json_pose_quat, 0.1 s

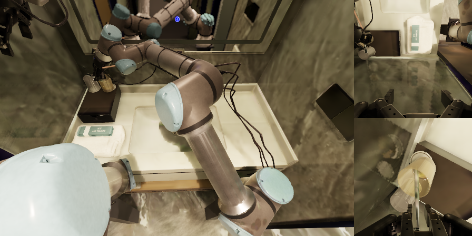R 591 408 205, 13 57 -81, -85 -36 -39, 26. L 319 418 523, 0 37 -93, -100 0 0, 88. Camera -113 4 751, 60 -5 -80, -5 -100 2
{"right": {"position": [0.591, 0.408, 0.205], "rotation": [0.292, -0.819, 0.485, 0.096], "gripper": 0.026}, "left": {"position": [0.319, 0.418, 0.523], "rotation": [0.135, -0.696, 0.693, 0.132], "gripper": 0.088}}

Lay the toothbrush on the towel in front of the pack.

{"right": {"position": [0.592, 0.411, 0.202], "rotation": [0.293, -0.819, 0.484, 0.096]}, "left": {"position": [0.320, 0.418, 0.523], "rotation": [0.134, -0.696, 0.693, 0.133]}}
